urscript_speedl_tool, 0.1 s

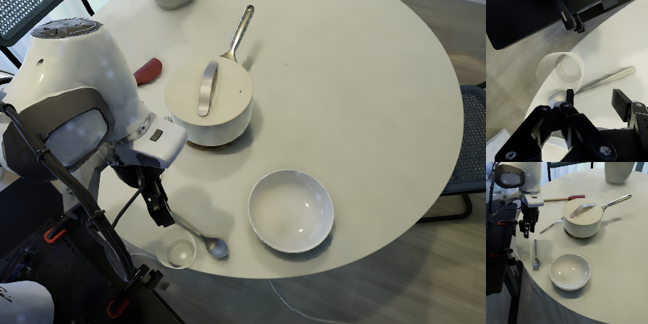R -147 553 182, 11 96 -27, -41 29 87, 47. Camera 671, 0 89 46, 100 0 0

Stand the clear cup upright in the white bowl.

speedl(in_tool([0.008, -0.008, 0.024, 0.00, 0.00, 0.00]), a=5)
rq_move(113)
